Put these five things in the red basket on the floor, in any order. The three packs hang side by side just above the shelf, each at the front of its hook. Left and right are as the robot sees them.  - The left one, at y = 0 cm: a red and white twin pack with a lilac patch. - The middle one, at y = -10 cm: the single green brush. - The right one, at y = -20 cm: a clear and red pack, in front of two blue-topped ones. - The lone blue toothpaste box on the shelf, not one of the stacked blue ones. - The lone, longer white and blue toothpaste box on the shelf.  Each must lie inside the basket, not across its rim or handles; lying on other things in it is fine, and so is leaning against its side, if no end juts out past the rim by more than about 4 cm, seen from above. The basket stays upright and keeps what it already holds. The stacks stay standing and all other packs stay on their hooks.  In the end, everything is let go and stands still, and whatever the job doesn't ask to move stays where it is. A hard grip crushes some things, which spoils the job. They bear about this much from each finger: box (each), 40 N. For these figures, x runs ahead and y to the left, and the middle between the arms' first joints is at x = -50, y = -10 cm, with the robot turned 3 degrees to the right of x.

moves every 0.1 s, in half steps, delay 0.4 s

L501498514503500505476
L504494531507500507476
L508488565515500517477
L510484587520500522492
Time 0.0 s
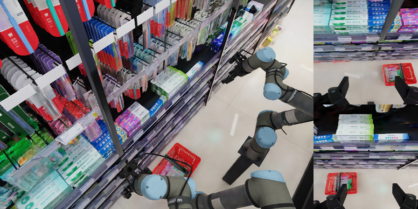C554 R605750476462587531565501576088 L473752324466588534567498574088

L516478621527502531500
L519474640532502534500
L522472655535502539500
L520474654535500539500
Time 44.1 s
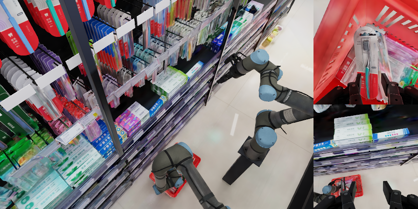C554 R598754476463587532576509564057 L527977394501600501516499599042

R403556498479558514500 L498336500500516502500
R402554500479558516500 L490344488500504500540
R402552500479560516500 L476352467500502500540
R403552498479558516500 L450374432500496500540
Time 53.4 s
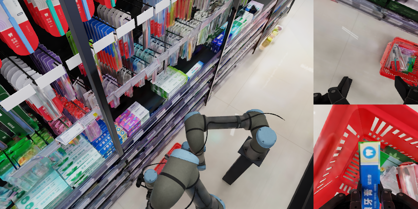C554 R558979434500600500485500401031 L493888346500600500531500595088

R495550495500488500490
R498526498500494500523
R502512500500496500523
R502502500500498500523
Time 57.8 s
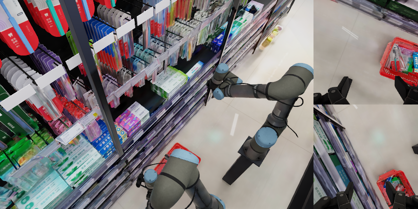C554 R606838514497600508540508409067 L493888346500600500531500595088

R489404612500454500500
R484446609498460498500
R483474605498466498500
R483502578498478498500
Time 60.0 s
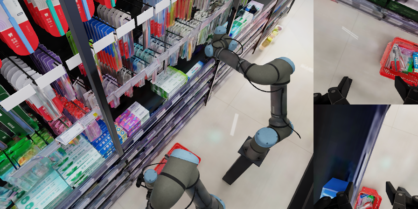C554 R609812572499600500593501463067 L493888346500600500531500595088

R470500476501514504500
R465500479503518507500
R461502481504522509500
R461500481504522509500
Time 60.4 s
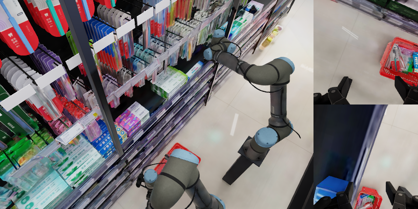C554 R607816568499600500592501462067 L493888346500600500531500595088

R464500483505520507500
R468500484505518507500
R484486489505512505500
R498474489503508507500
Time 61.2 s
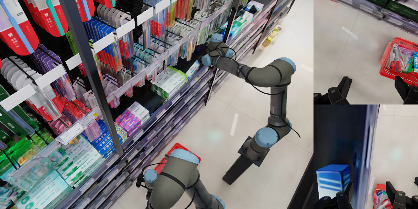C554 R596816562492600506582510443067 L493888346500600500531500595088

R438474515518510524500
R423486518520510526500
R434496516517508519500
R451500511512506514500
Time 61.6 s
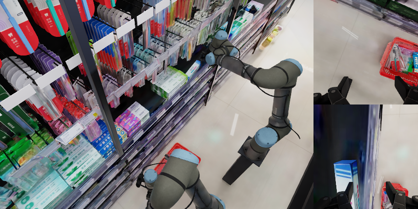C554 R594805562483598513577522440067 L493888346500600500531500595088

R479502506505504507500
R490504500
R500502498
hold
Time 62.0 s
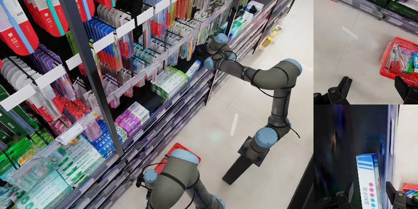C554 R583802565471592525570539440067 L493888346500600500531500595088

hold
hold
R494512501500498498500
R486524501498496498500
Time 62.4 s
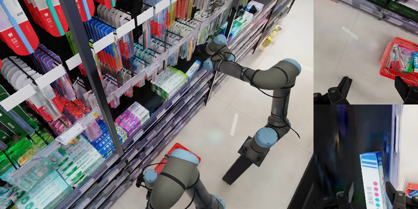C554 R581802566469591527568541439067 L493888346500600500531500595088

R484542501495496493500
R484548499492498490500
R481546490488498488500
R477536482488498486500
R472524475488498486493
R469518470490498486493
R471512470492498490491
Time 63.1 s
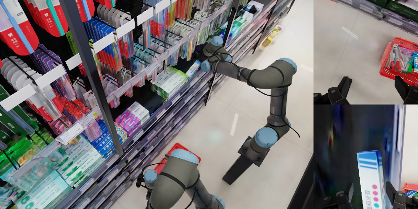C554 R578808566472593524570537440067 L493888346500600500531500595088

R475510473492498490500
R484506485495500495460
R493504495498500498460
R498502500500500500460
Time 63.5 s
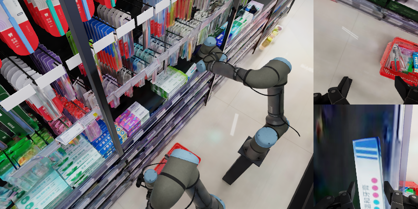C554 R573813561481597516574525438060 L493888346500600500531500595088

R500502500500500500460
R500502500500500500460
R500502500500500500460
hold
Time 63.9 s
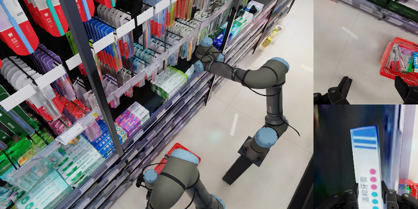C554 R571814558483598514575522438044 L493888346500600500531500595088

hold
hold
R504492503504502503490
R507484505507504507490
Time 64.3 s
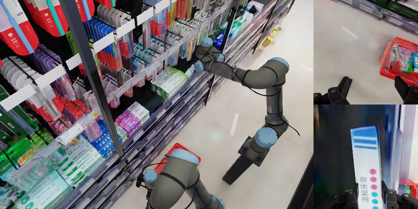C554 R571814558483598514575522438044 L493888346500600500531500595088

R517458509517508519490
R523436510524510527490
R531418500525512529490
R534416492524512527490
R553426465515512517490
R567438445509510508490
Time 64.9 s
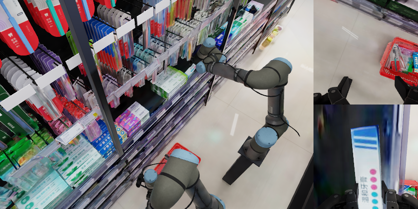C554 R572812559479596518573528437044 L493888346500600500531500595088

R583466414497508495490
R588490398490508490490
R578522388484510487490
R561540389484514489490
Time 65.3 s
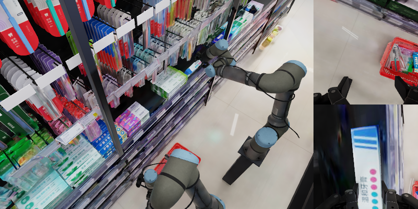C554 R580797556466587534561548438044 L493888346500600500531500595088

R524574393485520493490
R499594398489526496490
R473614403490530498490
R466618408490532498490
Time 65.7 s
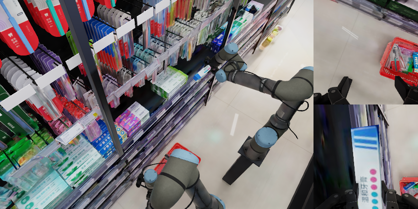C554 R593795540472591531560542432044 L493888346500600500531500595088

R462624408488534498490
R462626408488534498490
R464624408488534498490
R462624408490532500490
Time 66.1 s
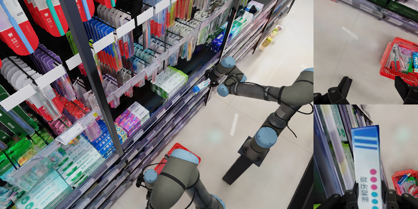C554 R594814519480594527549533419044 L493888346500600500531500595088

R462624408488532498490
R462626408488532498490
R464624408488534498490
R464626408490534500490
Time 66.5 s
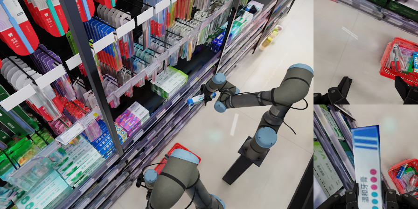C554 R587837502487596523530526408044 L493888346500600500531500595088

R463626406490532498490
R462626408488532498490
R463624406488532498490
R465624406488534500490
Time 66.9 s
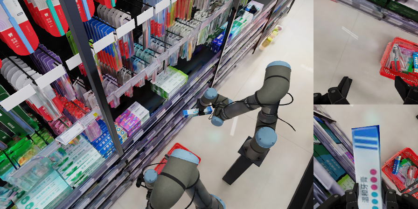C554 R581860485492598518511519402044 L493888346500600500531500595088

R461624405490532500490
R460626407488532498490
R460624409488532498490
R461620412488532498490
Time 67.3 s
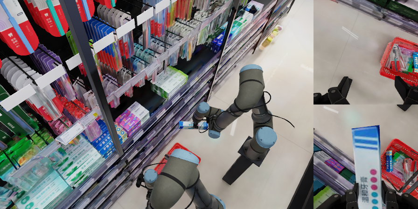C554 R574883468496599512490512401044 L493888346500600500531500595088

R468602423492528501490
R473584436492522501490
R480562454494516499490
R483552462496512499490
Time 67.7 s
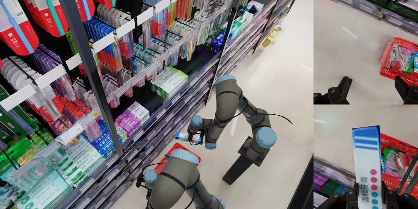C554 R568906451499600506470505405044 L493888346500600500531500595088

R488528477498508500490
R494512489
hold
hold
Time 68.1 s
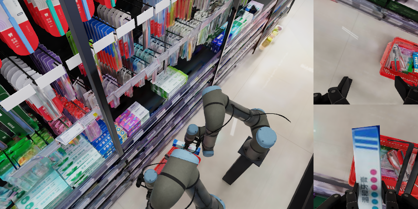C554 R563920440500600501458501409044 L493888346500600500531500595088

hold
hold
hold
hold
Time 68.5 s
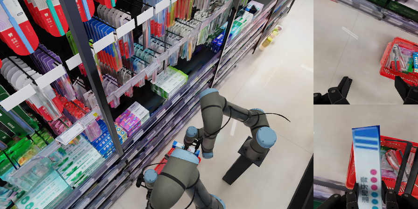C554 R562923438500600500455500411044 L493888346500600500531500595088

hold
R500514500500498500490
R500528500
R502560500500494500490
R504580501500492502490
R506614499498488502490
R506632499498486502490
R498642491498474502490
R489636484497464504490
R478624474497454504490
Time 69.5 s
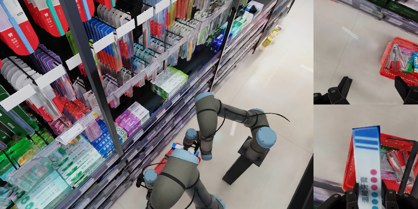C554 R562934438499600500459500409044 L493888346500600500531500595088

R473618469497448506490
R472608466497450506490
R474604467497456506490
R477592469497470504490
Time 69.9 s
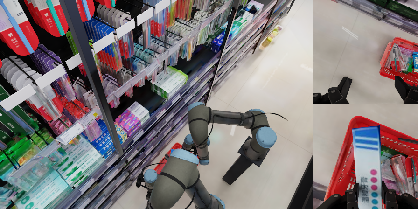C554 R561958436497600498475498403044 L493888346500600500531500595088

R481584472498480502490
R484576475498488502490
R484572475498492502490
R490558480500494502490
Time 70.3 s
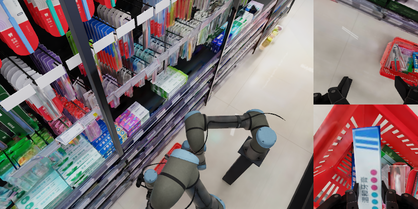C554 R555975431495600495501495400043 L493888346500600500531500595088

R493546484500494500490
R499526492500496500521
R501514496500498500521
R504502499500500500521
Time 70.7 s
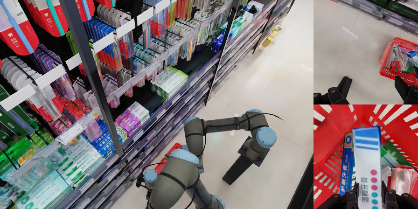C554 R551991426493600493512494401043 L493888346500600500531500595088

R504502499500500500513
R504502499
R504502499
R504502499
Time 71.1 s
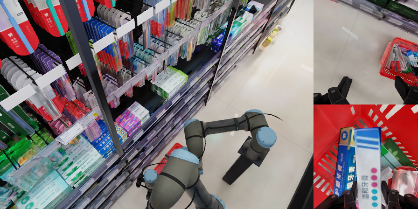C554 R550995425493600493514494401051 L493888346500600500531500595088

hold
hold
hold
hold
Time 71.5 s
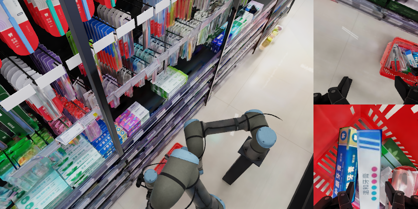C554 R550995425493599493513494401064 L493888346500600500531500595088

R505488505
R508474510500502498500
R514444521502506498500
R515422527503510496500
R526396535503520496500
R528380538503530494500
R533374541503544494500
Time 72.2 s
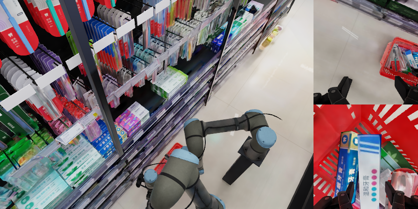C554 R552993425494600493513494401064 L493888346500600500531500595088

R532374538505554495500
R530370534503556494524
R525360531505552495524
R510354520503536496523
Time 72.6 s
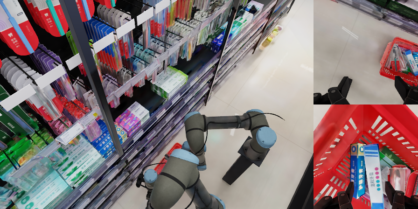C554 R557974431496600496499496400064 L493888346500600500531500595088

R502354513502524498510
R493370505502514500500
R493388505502512500500
R496424501502506500500
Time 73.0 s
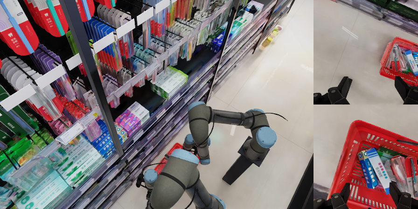C554 R563950437499600499466499406083 L493888346500600500531500595088

R496444501500504500500
R498474500
R496486501
hold
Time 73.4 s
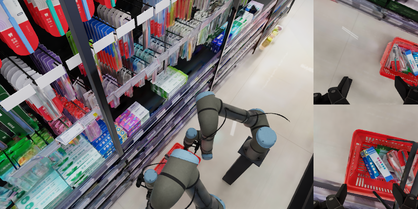C554 R563928438500600500457500410088 L493888346500600500531500595088

hold
hold
hold
hold
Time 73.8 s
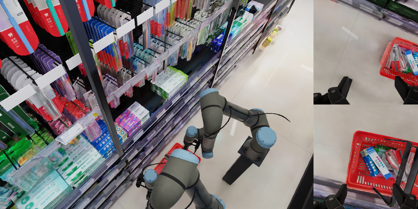C554 R562923438500600500456500410088 L493888346500600500531500595088

hold
hold
hold
hold
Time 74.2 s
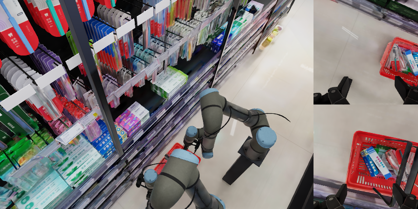C554 R562923438500600500456500410088 L493888346500600500531500595088

hold
hold
hold
hold
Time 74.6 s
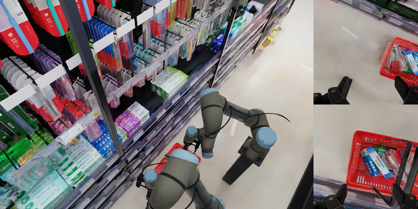C554 R562923438500600500456500410088 L493888346500600500531500595088

done
